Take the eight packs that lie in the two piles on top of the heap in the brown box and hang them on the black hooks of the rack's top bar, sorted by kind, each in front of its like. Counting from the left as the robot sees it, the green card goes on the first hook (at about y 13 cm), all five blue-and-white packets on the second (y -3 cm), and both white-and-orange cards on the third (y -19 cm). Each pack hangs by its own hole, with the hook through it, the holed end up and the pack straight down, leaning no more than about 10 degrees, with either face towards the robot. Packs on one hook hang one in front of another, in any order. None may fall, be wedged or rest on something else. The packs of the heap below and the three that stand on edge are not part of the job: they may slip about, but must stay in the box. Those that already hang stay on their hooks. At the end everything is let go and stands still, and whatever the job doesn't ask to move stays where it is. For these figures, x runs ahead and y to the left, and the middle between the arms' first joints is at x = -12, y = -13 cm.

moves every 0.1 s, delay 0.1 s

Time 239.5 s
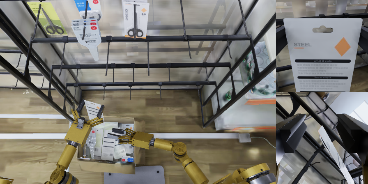C570 R463827318406522526466429438043e588791237 L451775349529519594596498471087e376790228

L520456503515496499490
L530455503513497498490
L535455503512497498490
L536455503511497497490
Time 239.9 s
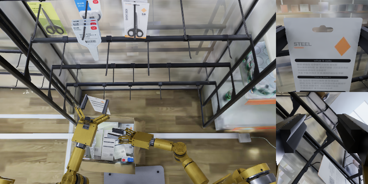C570 R463827318406522526466429438043e588791237 L462757350524500597597500476087e388790230

L537455503511497497490
L537454504511496498490e537495539
L537454504511496498490e536492545
L534447505509498498490
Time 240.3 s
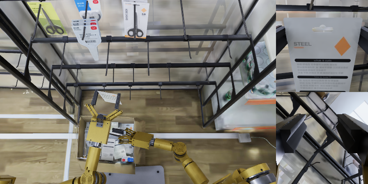C570 R463827318406522526466429438043e588791237 L476739351519485597598500481087e404787242

L529447506504498499490
L518445509496498499490e546473551
L510444512490499500490e541451602
L508431511490501500490
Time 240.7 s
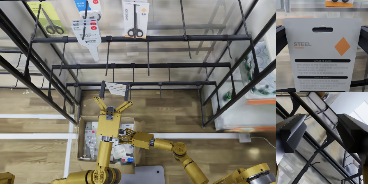C570 R463827318406522526466429438043e588791237 L481725356515495599599500485087e419773263

L506424511490502501490
L508421509492501501490e518359599
L511419507494500502490e509356568
L513419506498499502490e503369537
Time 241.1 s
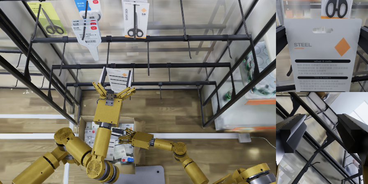C570 R463827318406522526466429438043e588791237 L486704360517514597598499483087e428733299

L516423504501499500490
L519433503500500500490
L520439502
L520439502500499500490
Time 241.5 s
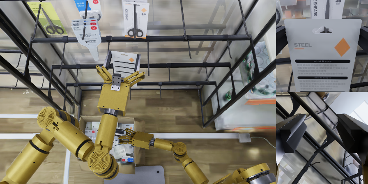C570 R463827318406522526466429438043e588791237 L495679362517517597598499483087e428691303

L520440503499499500490e492413464
L508457501
L496477500503498499490
L499497500
